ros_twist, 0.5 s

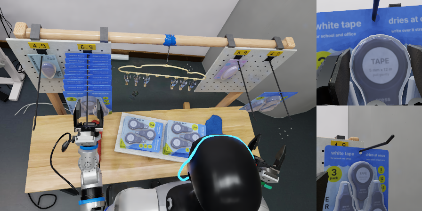R 165 -291 320, 74 -34 58, -42 -91 0, 80. L 272 265 328, 82 3 57, 3 -100 1, 46. Camera -5 194 939, 41 -19 -89, -4 -98 19

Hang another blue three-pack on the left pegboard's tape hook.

right_twist: {linear: {x: 0.000, y: 0.000, z: 0.000}, angular: {x: 0.00, y: 0.00, z: 0.00}}
right_gripper: {position: 0.080}
left_twist: {linear: {x: 0.003, y: 0.001, z: -0.002}, angular: {x: 0.00, y: -0.02, z: 0.00}}
left_gripper: {position: 0.064}
